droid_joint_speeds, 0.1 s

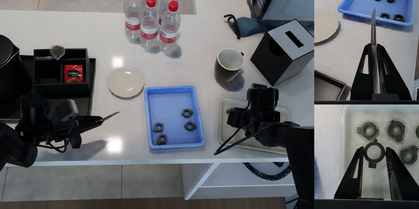R joints 0 111 -52 -7 -4 11, 412 -330 57, 58 -5 -81, -16 -99 -5, 28. L joints -14 122 -41 -55 -51 23, 381 95 91, 33 -89 -30, -94 -35 0, 8. Camera 11 6 885, 47 -9 -88, -4 -100 8

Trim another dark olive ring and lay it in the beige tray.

[-0.01, 0.25, 0.19, -0.35, -0.04, 0.00, 1.00, 0.04, 0.00, -0.05, 0.13, -0.06, 0.09, 1.00]
